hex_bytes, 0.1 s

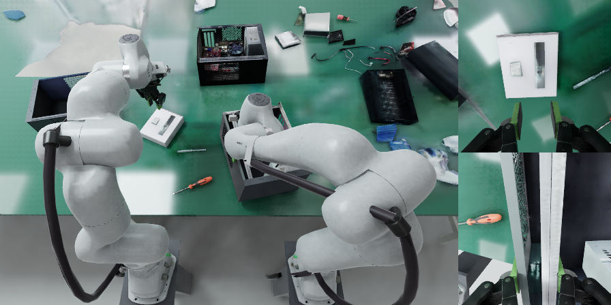R 29 991 523, -15 99 -5, 96 16 23, 44. L -334 960 770, 1 100 0, 90 -1 -44, 41. Camera 1169, -1 88 48, 100 1 0

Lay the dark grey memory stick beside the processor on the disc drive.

8007DF8417C28027FDF447FC80380080080080087E
